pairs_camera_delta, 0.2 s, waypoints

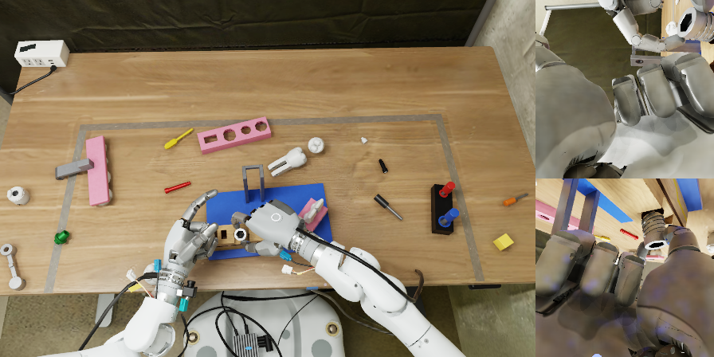R -60 128 982, -44 26 86, 36 93 -10, 25, tips -62 -147 226, -60 -183 228, -31 -146 129, -10 -149 126, 9 -156 117. L -101 75 893, 86 -46 -22, -8 -54 84, 95, tips -64 112 217, -67 226 217, -20 149 122, 1 151 118, 20 157 110. Camera 1036, 0 -42 -91

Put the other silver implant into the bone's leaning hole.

R: position x=+0 y=+1 z=+3 rotation rx=-0.5 ry=+0.4 rz=-0.2 grip=-25 index index_x=+0 index_y=+0 index_z=+0 | L: position x=+0 y=+0 z=+0 rotation rx=+0.1 ry=+0.0 rz=+0.0
